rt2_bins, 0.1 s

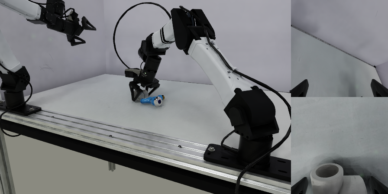R 341 56 15, 7 37 -93, 98 -21 -1, 88. L 395 372 269, 91 -30 -30, -4 -77 64, 94. Camera -486 -391 294, 85 44 -29, 46 -89 0

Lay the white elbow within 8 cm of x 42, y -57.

0 128 128 128 128 128 128 17 128 128 128 128 128 128 0
